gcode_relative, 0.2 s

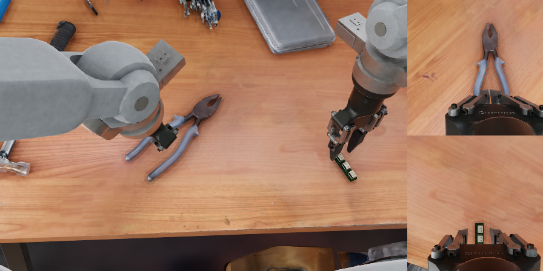R 441 -230 27, -12 -6 -99, 41 -91 0, 35. L 469 75 29, 29 -30 -91, -73 -69 0, 5. Camera -8 190 855, 49 -19 -85, -10 -98 16

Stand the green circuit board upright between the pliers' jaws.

T1 G91 G1 X1.2 Y0.1 Z-3.7 A0.1 B0.1 C-0.1 S34.6
T2 G91 G1 X-1.8 Y-4.1 Z-4.3 A0.0 B0.1 C-0.1 S5.2
